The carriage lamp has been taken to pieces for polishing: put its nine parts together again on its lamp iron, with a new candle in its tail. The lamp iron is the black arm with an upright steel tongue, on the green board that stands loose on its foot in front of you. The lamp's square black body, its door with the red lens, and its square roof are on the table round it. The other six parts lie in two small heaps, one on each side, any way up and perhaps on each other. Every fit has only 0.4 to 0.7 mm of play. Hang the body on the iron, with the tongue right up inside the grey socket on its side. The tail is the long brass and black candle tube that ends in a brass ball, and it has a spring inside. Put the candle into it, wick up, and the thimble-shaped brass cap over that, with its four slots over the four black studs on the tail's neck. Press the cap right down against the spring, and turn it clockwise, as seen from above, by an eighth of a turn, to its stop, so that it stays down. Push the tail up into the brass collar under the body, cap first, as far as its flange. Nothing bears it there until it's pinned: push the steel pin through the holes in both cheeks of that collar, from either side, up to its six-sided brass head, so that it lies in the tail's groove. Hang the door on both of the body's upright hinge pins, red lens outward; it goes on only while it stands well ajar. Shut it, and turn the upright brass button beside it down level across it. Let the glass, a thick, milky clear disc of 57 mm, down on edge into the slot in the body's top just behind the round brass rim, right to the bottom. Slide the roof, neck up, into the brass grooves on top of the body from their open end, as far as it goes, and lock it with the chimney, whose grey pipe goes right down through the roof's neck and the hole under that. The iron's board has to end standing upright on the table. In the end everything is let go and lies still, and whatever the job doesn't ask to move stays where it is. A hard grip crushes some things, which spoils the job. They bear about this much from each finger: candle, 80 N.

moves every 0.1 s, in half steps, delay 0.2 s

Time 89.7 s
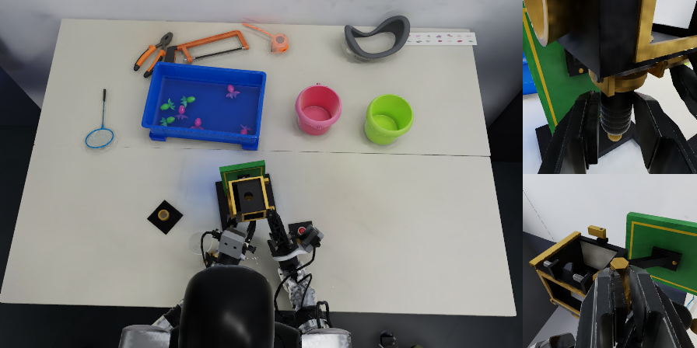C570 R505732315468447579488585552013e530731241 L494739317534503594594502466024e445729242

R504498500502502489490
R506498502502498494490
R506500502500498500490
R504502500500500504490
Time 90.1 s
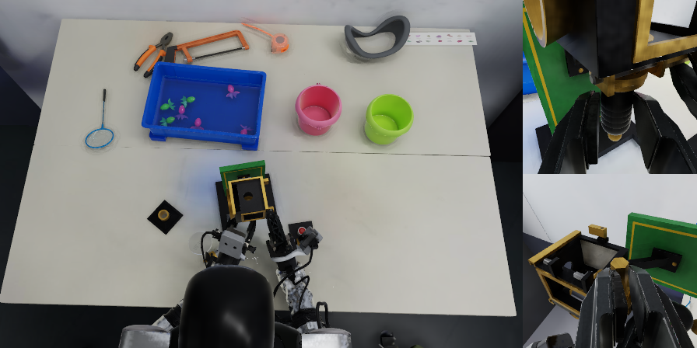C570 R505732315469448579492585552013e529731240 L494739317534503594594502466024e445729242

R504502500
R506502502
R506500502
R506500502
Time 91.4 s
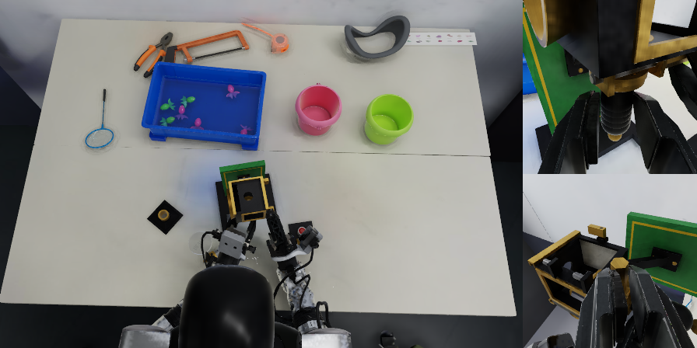C570 R505732315468448579490585552014e529731240 L495739317534503594594502466025e445730242

L497516498495498504500
R506510483 L490526479495498504500
R514522466 L482534460495500504500
R520530458501498491500 L481528441504504505500
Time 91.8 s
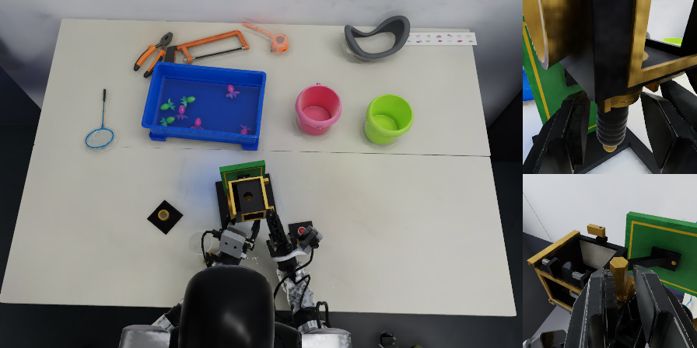C570 R505733314468448579490585552021e530731240 L495737317535500594594501465038e445729242

R521532459501496484500 L483518430514506504500
R516526475499492471500 L494498430527510503500
R512520489497490463500 L503486431536512504500
R511514498496488457539 L507480433539514506500
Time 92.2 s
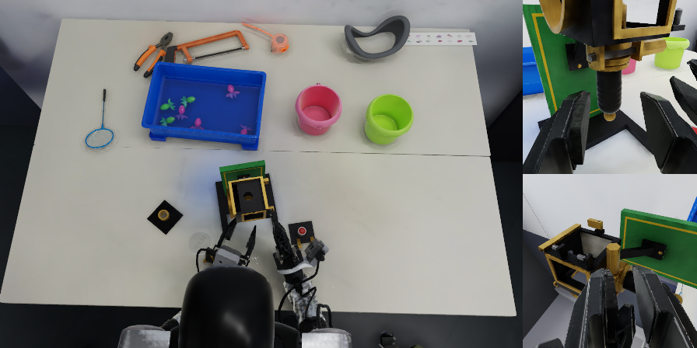C570 R508738308465450579494586551021e532730236 L493738308537494593593503463038e442728236

R510512499497488456539 L508482432539516506500
R509512501497488456525 L506482430537516505500
R511514502497488456507 L506484430537516505500
R513514501496488457500 L508488446529514495500
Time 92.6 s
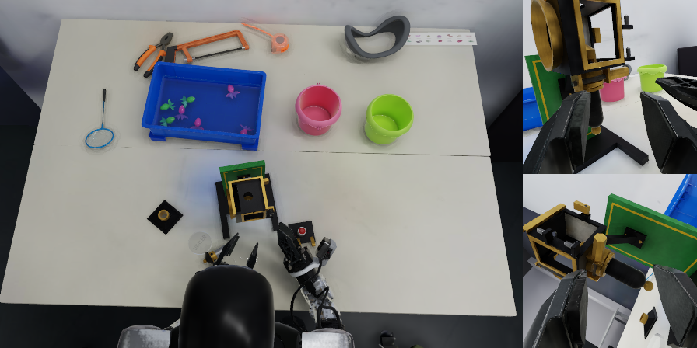C570 R511741307448464578512587549056e539728235 L494732297544470585590514458038e441728235

R514514500496490457500 L511494460520514487500
R516514501497490456500 L509510494498510480500
R515514502497490456500 L507524519479506477500
R517514503497490456500 L500530531470500481500
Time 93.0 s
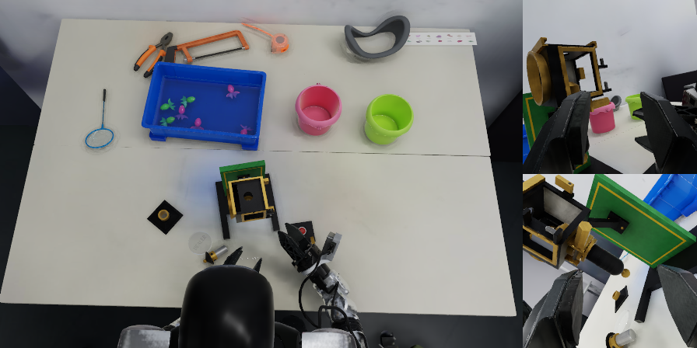C570 R513744307435482574531582547060e546726235 L497727289549451572586517453038e442728237

R518512505497490456500 L495532530471496486500
R519512503497490456500 L494528517480496494500
R519512503497490456500 L495522508487498501500
R520510506497490456500 L493520500491498504500
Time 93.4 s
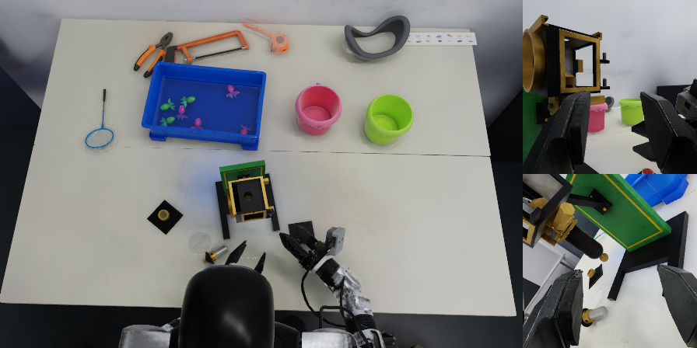C570 R515747307428503569549573548060e553722236 L498728293545452576586501450038e446729241

R520510506497490456500 L493518500492498505500
R519510507499490457500 L494520501492496505500
R519510507500490455500 L494520501492496505500
R523510508498490454500 L494516501495496504500
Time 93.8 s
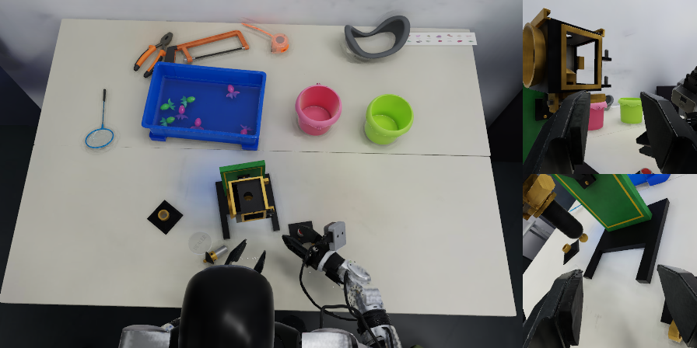C570 R518750307427525563563560549060e558718237 L498728293545453576586499449038e446730241

R523510508498490454500 L497510501
R523510508497490456500 L497506501
R523510508500490455500
R525510509500490455500
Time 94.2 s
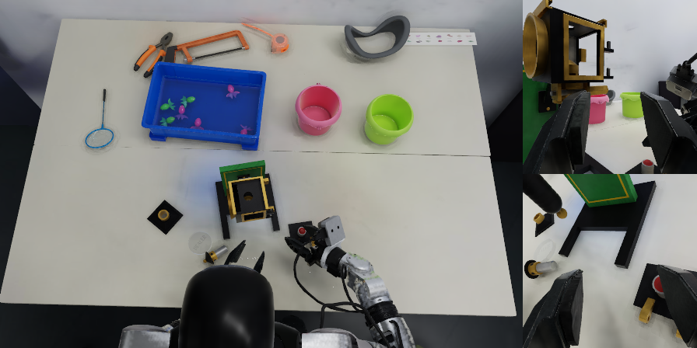C570 R521753307431545557573544553060e562713241 L497730294544456578587500450038e446730241

R525510509498490454500
R527510510497490456500
R526508507498490458500
R523504508500494469500
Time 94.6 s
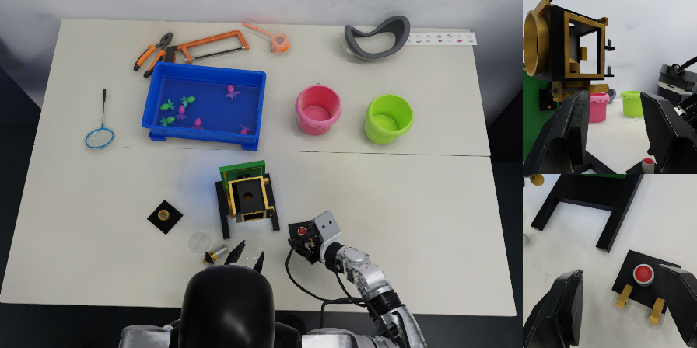C570 R523756307442564550578525558060e565710245 L497731294544456578587500451038e446730241

R522504509500496469500
R523502512501496468500
R523498512503496473500
R522500509502496478500
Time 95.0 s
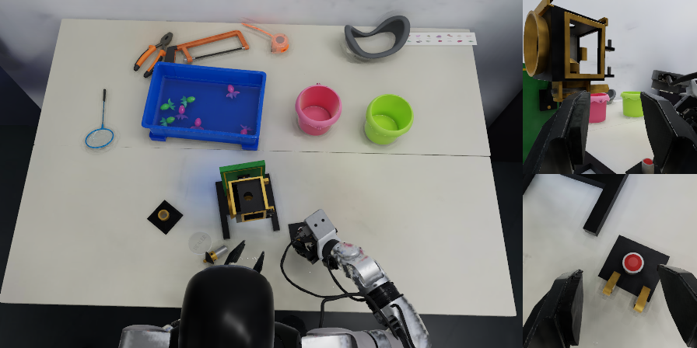C570 R525758307452575545578512562060e565708249 L497731294544456578587499451038e446730241

R520498513504498479500
R516494515505498484500
R515492514505500492500
R512488515505502496500
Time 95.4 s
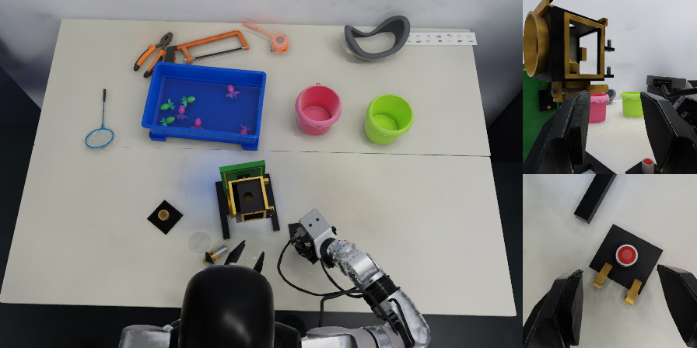C570 R527760306460581542576504565060e565708252 L497731294544456578587499451038e446730241

R511486516507502497500
R511486516507502497500
R510486518507502497500
R509488515506504499500
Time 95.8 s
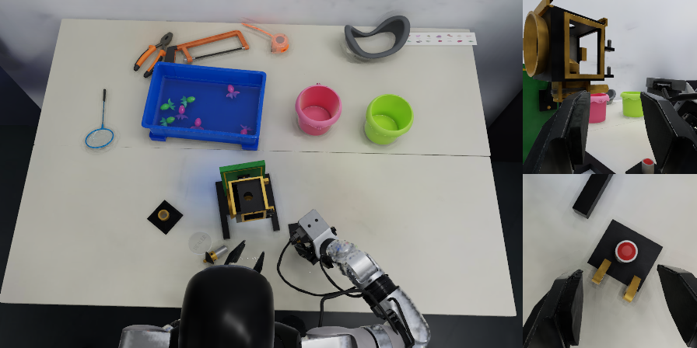C570 R527760306462582542576502565060e565708252 L497731294544456578587499451038e446730241

R507492511
R504498505
hold
hold
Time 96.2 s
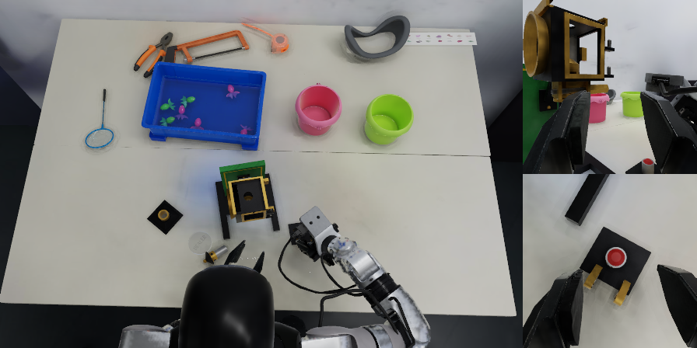C570 R528758308462581544577500564060e565707252 L497731294544456578587499451038e446730241

R497518505500502500475
R489536510500504500475
R485544516501502498486
R485542516
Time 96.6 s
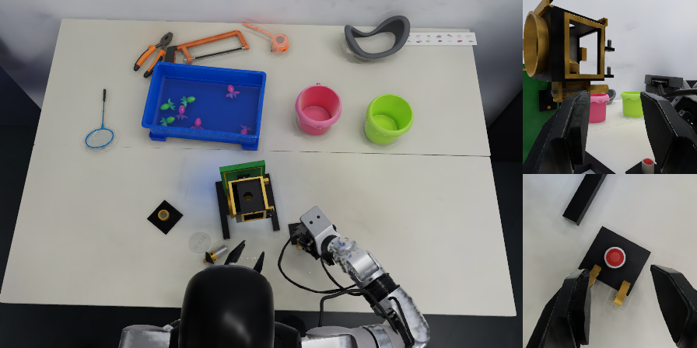C570 R528760309463581545577501563043e565708253 L497731294544456578587499451038e446730241

R490532515
R491526511
R492514505
R493506500
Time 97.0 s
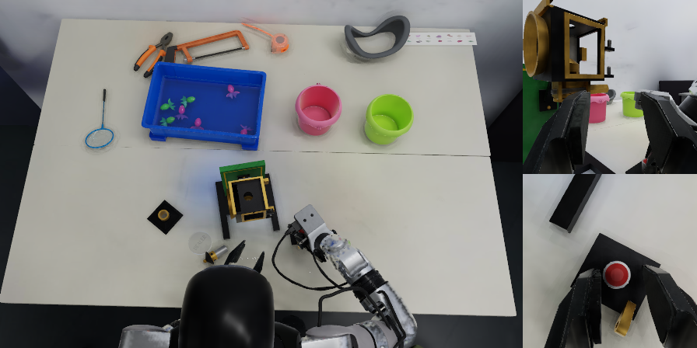C570 R526766312464581546578499562036e561712255 L497731294544456578587499451038e446730241

R494502498
R494502498
R494502498500498500464
R494500498499498502464
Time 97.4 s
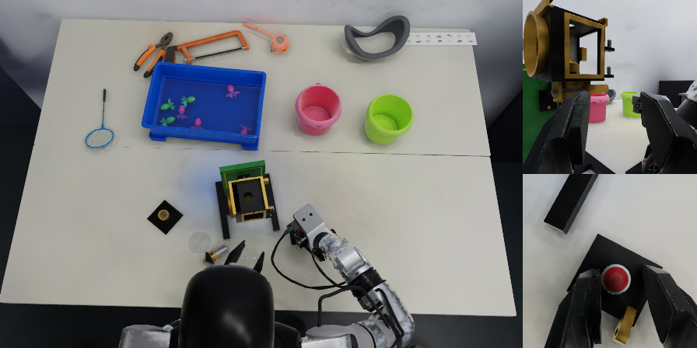C570 R526767312465582546578499562036e561713256 L497731294544456578587499451038e446730241

R498502499500500500479
R498502499500500500481
R498500499500500500481
R498500499500500500481
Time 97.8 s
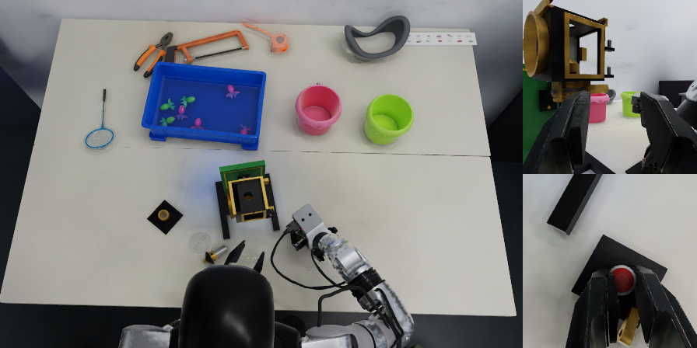C570 R525767312464581545578500563020e561713256 L497731294544456578587499451038e446730241

R499478497
R499456497
R494438501502504515490
R491436506505508529490
R488440511508512540490
R486442515512514545490
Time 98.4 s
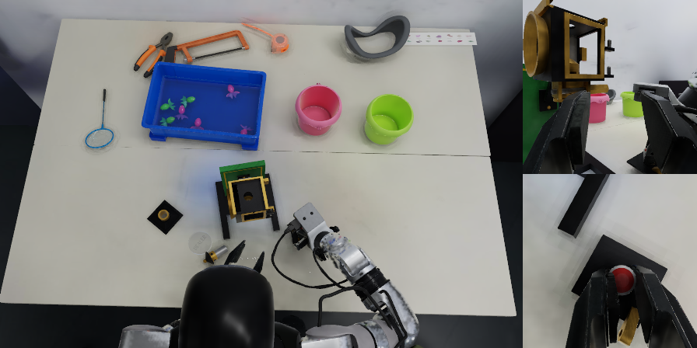C570 R525762311462581546579502562020e562711255 L497731294544456578587499451038e446730241

R487442518513514546490
R487442518513514546490
R488440519513516546490
R489444517513516546490
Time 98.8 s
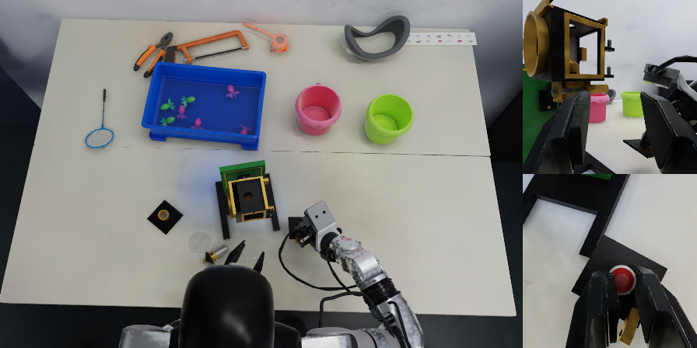C570 R523754312448568552581519556020e564711249 L497731294544456578587499451038e446730241

R489444517513516546490
R492444516513516546490
R493444515511516547490
R493444515511516547490
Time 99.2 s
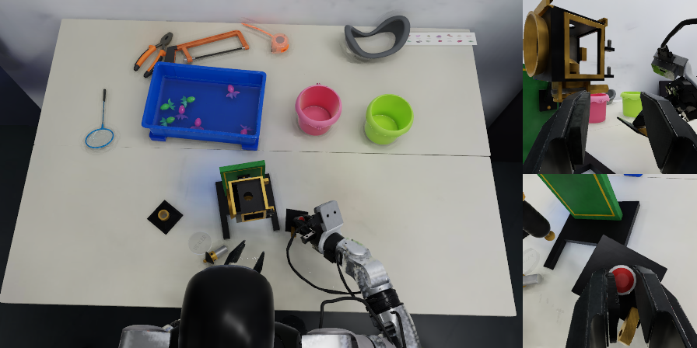C570 R521747314438549561578537550020e563713245 L497731294544456578587499451038e446730241

R494444513512516545490
R495446511512516545490
R495446511512514545490
R495444511513514546490
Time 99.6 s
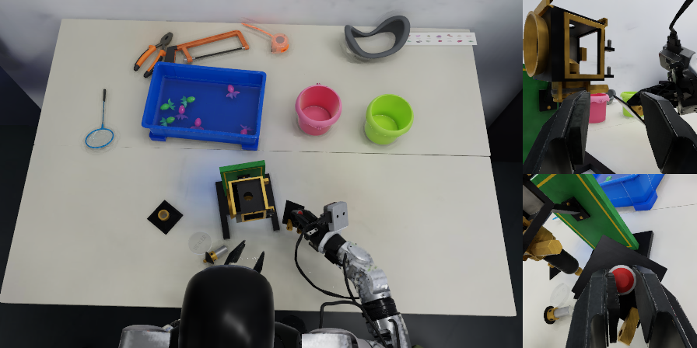C570 R519739316434529570571555545020e560716241 L497731294544456578587499451038e446730241

R496448510511516547490
R497448508511516547490
R497448508512514545490
R496446507512514545490
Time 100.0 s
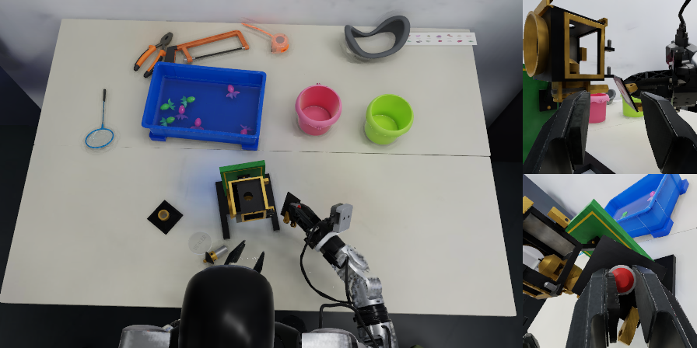C570 R518732318436507577558569542020e555720239 L497731294544456578587499451038e446730241

R494446506512514545490
R494446506512514545490
R495450504511512542490
R493454503510512540490
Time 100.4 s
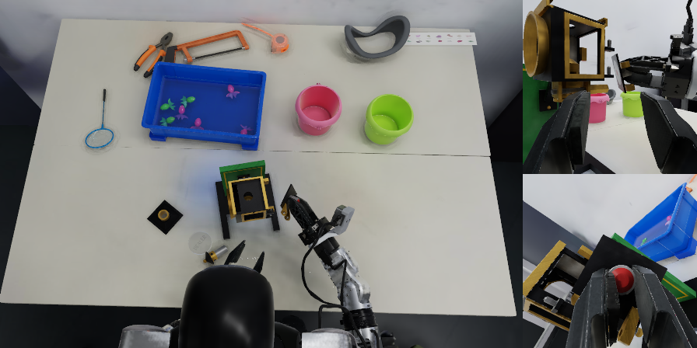C570 R517724320445486582542580542020e549724237 L497731294544456578587499451038e446730241

R488468497508506529490
R483478494505502518490
R479486492504500509490
R478486491502500508490
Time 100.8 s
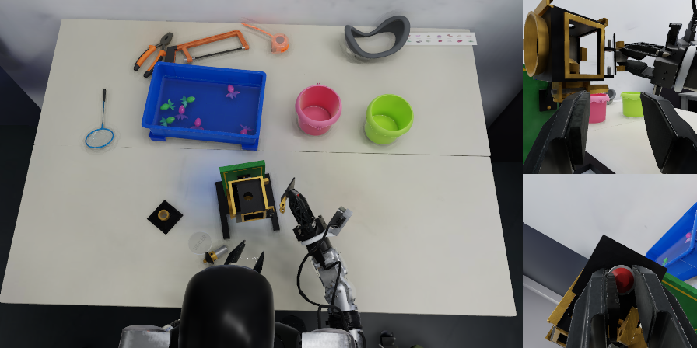C570 R516718321455473585529586543020e543727236 L497731294544456578587499451038e446730241

R482490491501498506490
R488492493
R492494495
R492494495e490502496
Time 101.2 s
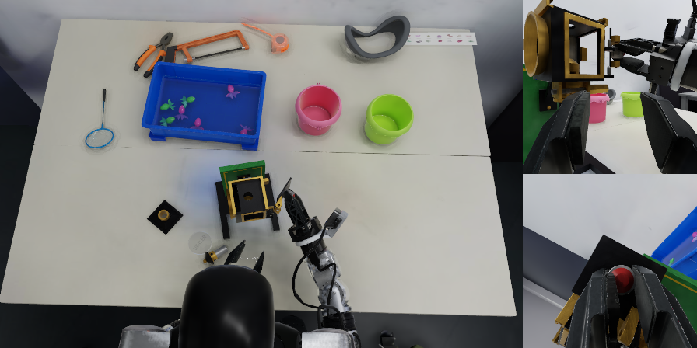C570 R514717320457471586526587543020e541728236 L497731294544456578587499451038e446730241

R492494495e490502496
R494494494
R496494495
R497496498
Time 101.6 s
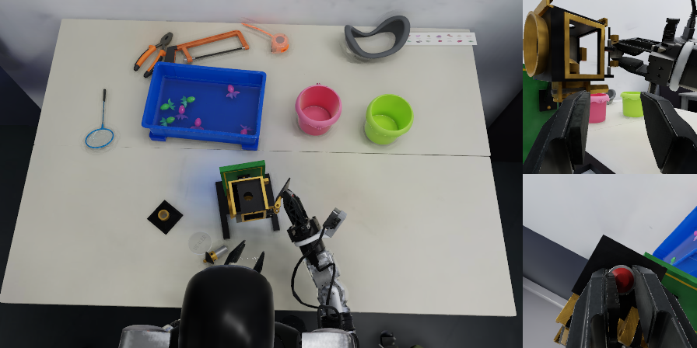C570 R513717320457471585526587543020e540728236 L497731294544456578587499451038e446730241

R497498498
hold
hold
hold
hold
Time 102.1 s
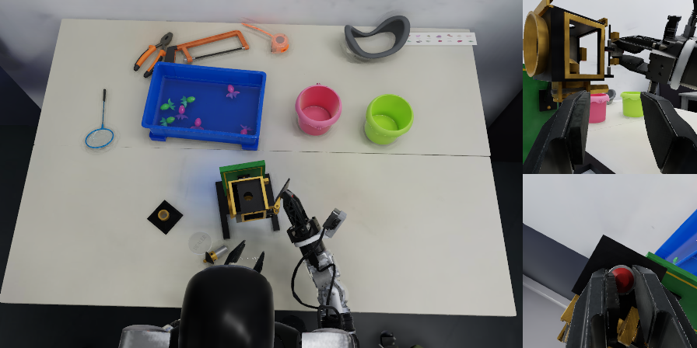C570 R513717320456470585525586544020e540728235 L497731294544456578587499451038e446730241

hold
R497498498503502499490
R493496496506504499490
R489498495
R486498496
R486500496
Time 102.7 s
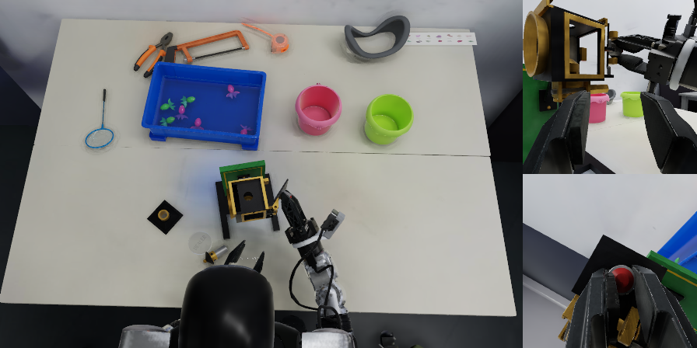C570 R512716319457469585525586545020e539728235 L497731294544456578587499451038e446730241

R491500499
hold
hold
hold
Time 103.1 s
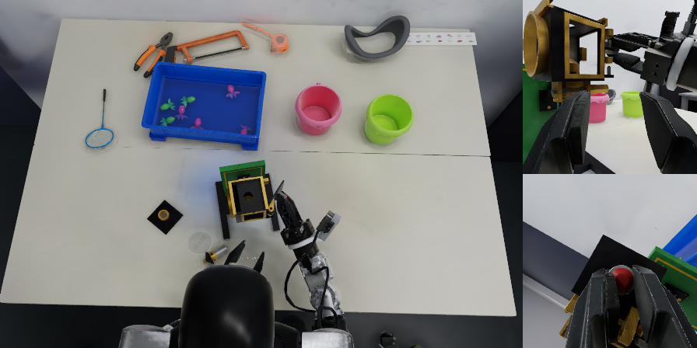C570 R510716318457468585526585545020e538729234 L497731294544456578587499451038e446730241

R502502501
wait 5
R500504500
R500506500
R500508500
R500508500
R500508500
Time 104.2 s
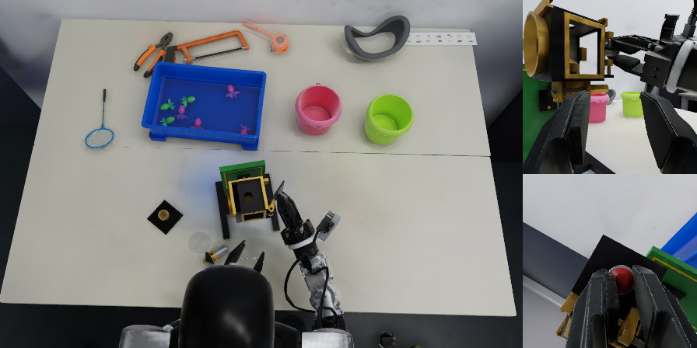C570 R510717319458468585526585545020e538729234 L497731294544456578587499451038e446730241

R500508500
R498504499
hold
hold
